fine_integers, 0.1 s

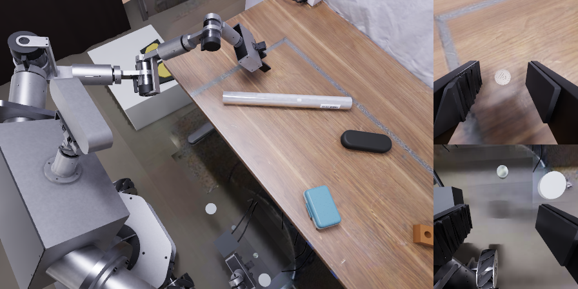R 481 -411 -457, 23 0 -97, -3 -100 0, 72. L 931 132 43, 59 -27 -76, -41 -91 0, 50. Base. Camera 396 -326 890, 22 31 -92, 82 -58 0
48141,-41121,-45688,-31188,443,-3676,7185,93119,13168,4322,27559,-5955,10118,4960,0,0,0

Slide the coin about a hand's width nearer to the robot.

48146,-41123,-45686,-31185,452,-3698,7185,93239,13154,4265,27563,-5945,10122,4801,-10,0,-1
